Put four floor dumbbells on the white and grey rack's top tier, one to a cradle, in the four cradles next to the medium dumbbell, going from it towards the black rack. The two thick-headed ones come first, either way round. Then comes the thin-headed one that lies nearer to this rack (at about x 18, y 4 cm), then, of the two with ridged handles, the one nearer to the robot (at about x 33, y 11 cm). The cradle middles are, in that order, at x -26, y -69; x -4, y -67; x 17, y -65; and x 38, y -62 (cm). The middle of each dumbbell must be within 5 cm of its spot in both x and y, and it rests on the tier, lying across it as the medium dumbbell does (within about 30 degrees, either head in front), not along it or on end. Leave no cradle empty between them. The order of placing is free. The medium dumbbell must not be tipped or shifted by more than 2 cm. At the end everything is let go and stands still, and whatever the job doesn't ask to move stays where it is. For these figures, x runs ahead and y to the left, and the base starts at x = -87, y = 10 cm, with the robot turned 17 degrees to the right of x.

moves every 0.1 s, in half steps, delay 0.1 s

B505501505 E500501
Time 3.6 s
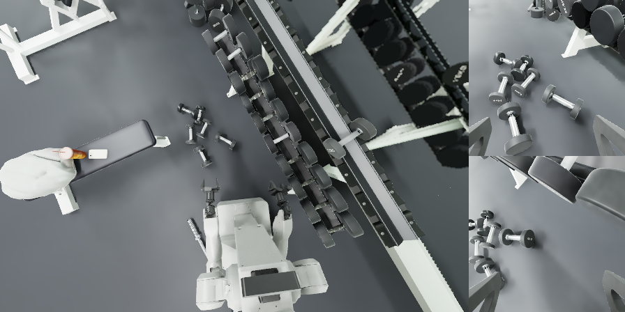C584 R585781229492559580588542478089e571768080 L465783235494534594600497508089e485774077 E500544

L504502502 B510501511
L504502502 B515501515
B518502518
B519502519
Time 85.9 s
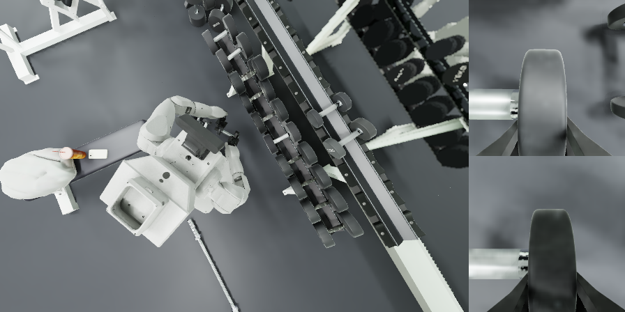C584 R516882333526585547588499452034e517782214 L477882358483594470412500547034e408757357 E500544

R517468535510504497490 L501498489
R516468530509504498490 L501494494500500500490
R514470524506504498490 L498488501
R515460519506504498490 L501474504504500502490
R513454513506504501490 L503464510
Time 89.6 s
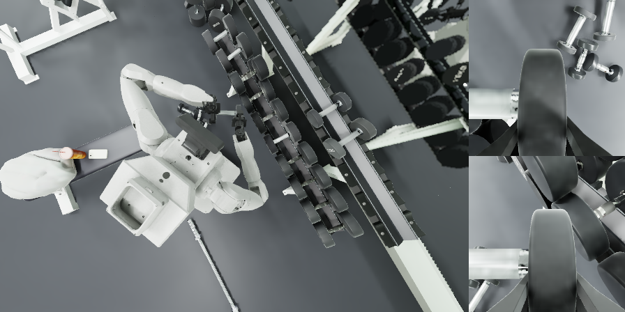C584 R519770357497550586600498505034e552767209 L473769358501599514400502495034e368709377 E500544

R551370554525482483490 L569432530518472468490
R558370554525482483490 L578432531517470466490
R569370555522484483490e594424548 L592430532516472465490
R576366555521484481490e594414548 L604424535514472463490
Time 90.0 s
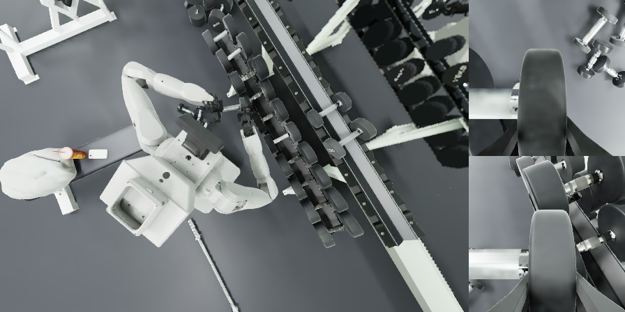C584 R528757364490547587597486519034e566757216 L482761358510598518403513481034e374709380 E500544

R590362556518484481490e593406547 L615420539513472462490
R599358557517484479490e588400547 L623416540512472460490
R607356555515486478490e583396544 L632410541509474460490
R612354554513488477490e579392542 L633406543509476460490
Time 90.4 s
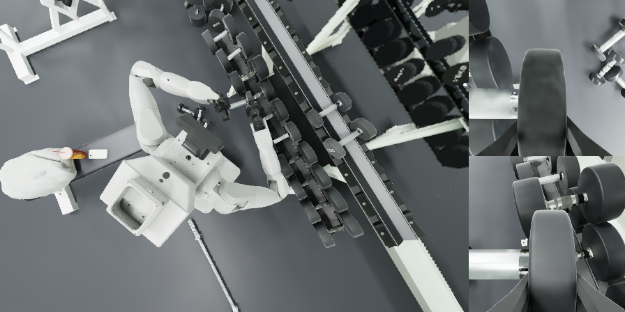C584 R540746369486549586593478528034e578745221 L495755358517597518407522471034e384711382 E500544

R615356549510490480490e571392538 L633404543507478461490
R618356547508492481490e567390536 L635400542506478462490
R622360544505492481490e560390534 L636398543506480462490
R623358540505494481490e553392532 L636396543506480462490
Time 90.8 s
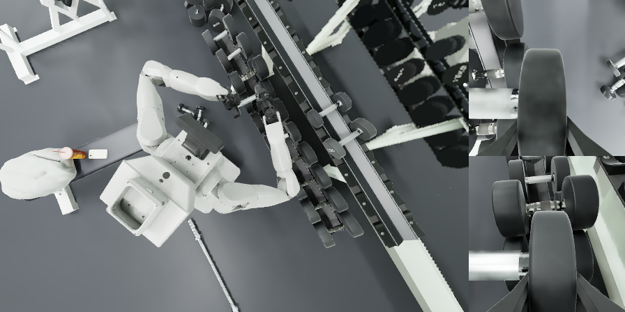C584 R557734374485555582588470536034e589729226 L515746359525596515412529462034e400713385 E500544

R627358538504496482490e548392531 L636392543504482463490
R627360535503498485490e542394531 L633390543503484465490
R627362532502500486490e538396529 L632388544503484465490
R626362531500500487490e531400529 L629388544502484468490
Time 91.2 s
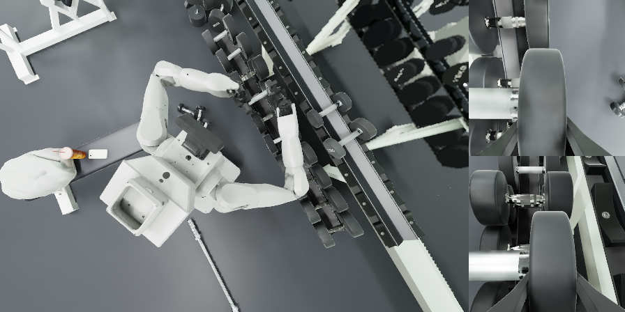C584 R571724377486561578584466542034e594717230 L530739360531595509416532457034e413713385 E500544

R626364528501502489490e526404530 L627386542501484469490
R627364525501502489490e522408528 L625384542501486469490
R624364522503504490490e518410529 L623384543501486469490
R623366520501508492490 L620384543501486472490
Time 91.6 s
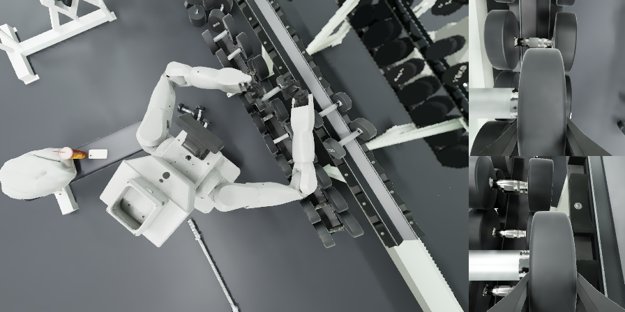C584 R590713380487570570580465549034e598702236 L551728360537593501419533452034e431713383 E500544

R622372519502510493490 L616384541499488473490
R619372515502510493490 L614386538497488474490
R611378515503510495490 L607390535497488474490
R604382512505510496490 L597392533497488474490
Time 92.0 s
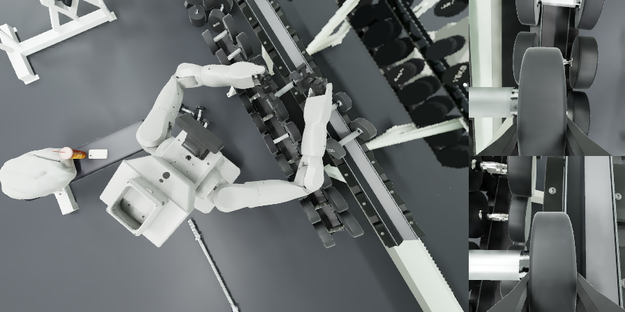C584 R606704382491576564579466552034e599691243 L567719361542591494421533449034e445711380 E500544

R591390509506510498490 L583398531497488477490
R583396508507512499490 L575404530498490478490
R566406506508512501490 L561412529500490480490
R559410504510510500490 L552416528501488482490
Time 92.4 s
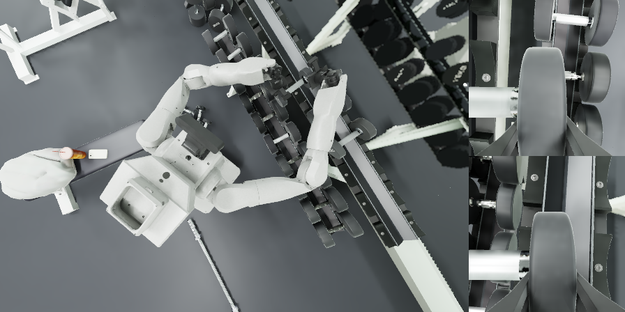C584 R615699383494579561578466552034e598685247 L576714362544589489421533448034e453709378 E500544

R548416503511510501490 L541422526504488482490e521464501
R544420504512510503490 L535426528504488482490e514464504
R537426504514510502490 L528430529505486483490
R532428502515510503490 L524432530506486482490
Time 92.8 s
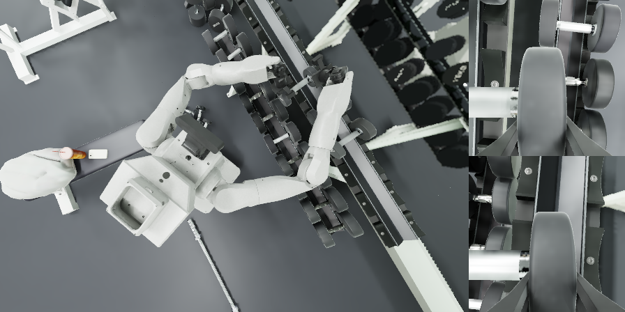C584 R618697383495580559578466553034e598682249 L579712362545589488421532448034e456707377 E500544

R531430501515510503490 L522434528506486482490
R531430501515510503490 L522434528506488482490
R530430502515510503490 L522434528506488482490
R531430501515510503490 L522436528505486483490
R528438501512510503490 L520442525506488485490
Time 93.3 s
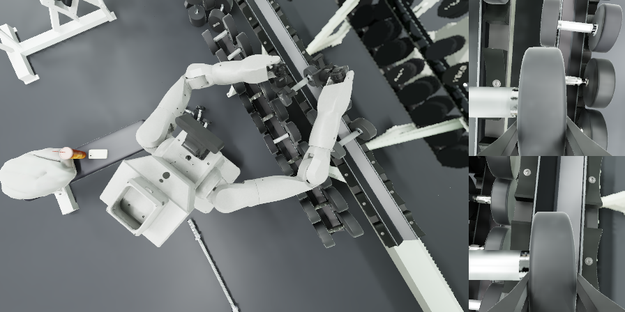C584 R618696383495580560578465553034e598682249 L580711362545588489422534448034e456706377 E500544

R526444500511508504490 L519446524504490486490
R523456500510508503490 L517450522503490488490
R520464500507508502490 L515460519501490489490
R519472498507508502490 L512466519501490489490
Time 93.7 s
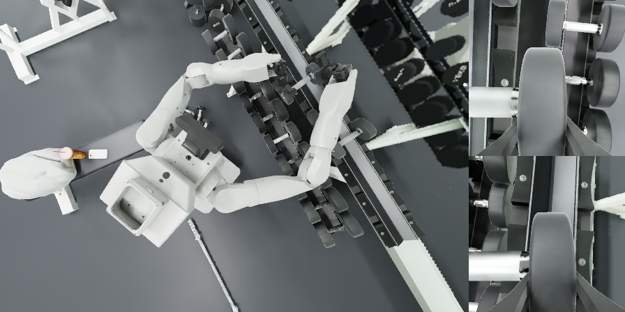C584 R619692384495578562578465551034e598681249 L580708363547587489422536448034e457705378 E500544

R516478498506506501490 L511474517501490492490
R519482498504508502490 L510478515502490493490
R519484498504508502490 L510478515502490493490
R514484499504506502490 L510480515502490493490
R514484499504506502490 L510480515502492493490 B504500500
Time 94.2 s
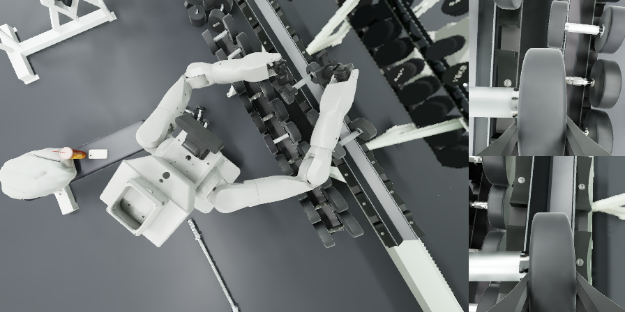C584 R619691384495578563578464551034e598681249 L581707363549587490423537447034e457705378 E500544

R512486499 L508482514501494494490 B509498500
R510490497 L506486511502496496490 B513496501
R509492498 L504488512502496496490 B517495501
R507492499 L506490511502496496490 B518494500
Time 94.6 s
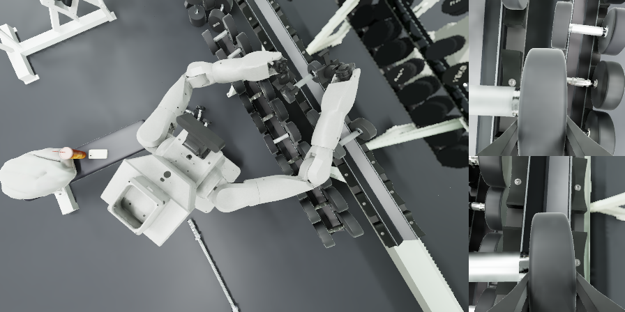C584 R622690386495577564579464550034e600680251 L583706365550586490424537447035e459705379 E500544

R507494499 L506490511502496496490 B519493500
R504494499 L505492509 B519493500
L502496506 B519493500
L502496506 B519493501
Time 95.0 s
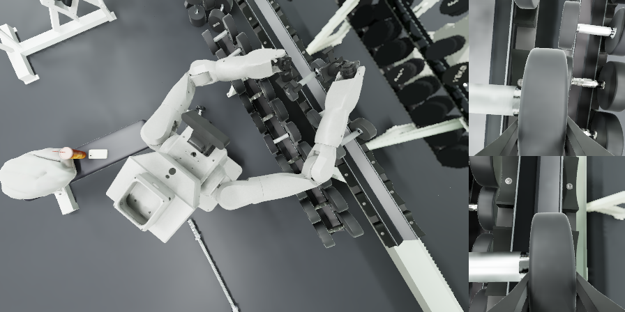C584 R626689388495577564579464549034e604680253 L588705368551586491425538446035e463705382 E500544

L502496506 B519494501
L501498504 B519494500
L501498504 B520494500
L501498504 B520493501
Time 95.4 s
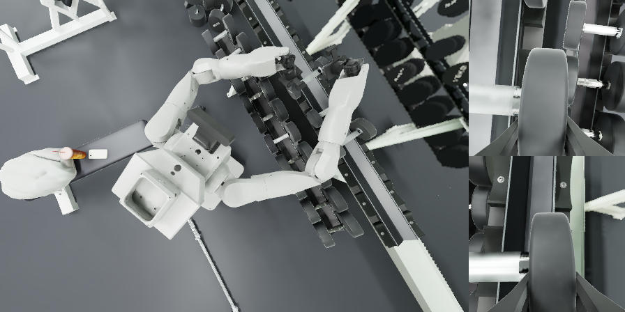C584 R630689391495577564579464549034e608680256 L592705371551586491425538446035e467705384 E500544

L501498504 B520493501
L501498504 B519493501
B519493500
B519494500
